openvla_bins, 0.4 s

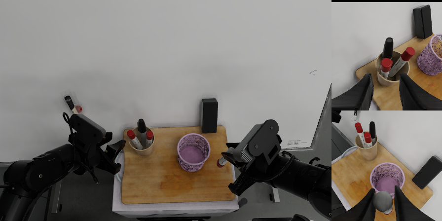R 138 90 566, -52 -15 84, 68 -67 29, 17. L -129 76 654, 49 -27 83, 82 47 -33, 30. Camera 813, -2 -43 -90

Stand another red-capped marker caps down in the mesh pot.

128 128 128 127 128 127 5 128 128 128 128 128 128 77
